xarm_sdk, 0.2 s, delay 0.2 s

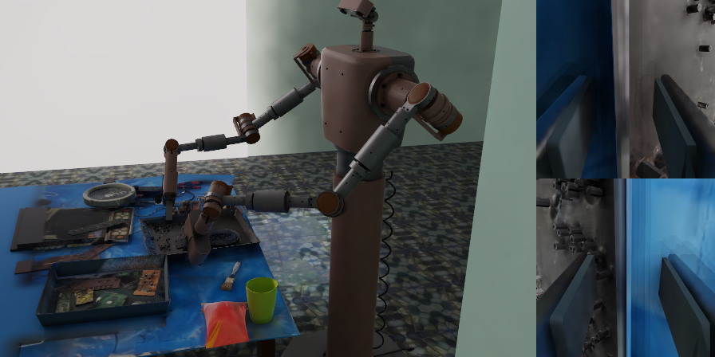R 621 -261 27, 21 63 -75, -4 -76 -65, 30. L 614 28 26, 14 -64 -76, -4 -77 64, 27. Camera 932 1683 888, -32 -88 -34, -94 34 0
right.set_servo_cartesian([620.7, -261.3, 26.8, -138.9, -7.6, -9.5])
right.set_gripper_position(331)
left.set_servo_cartesian([613.9, 27.6, 26.2, 139.7, -7.5, 3.3])
left.set_gripper_position(294)

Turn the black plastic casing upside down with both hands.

right.set_servo_cartesian([620.7, -260.7, 25.0, -138.9, -7.5, -9.6])
right.set_gripper_position(66)
left.set_servo_cartesian([612.3, 24.2, 25.8, 139.4, -7.1, 3.8])
left.set_gripper_position(41)
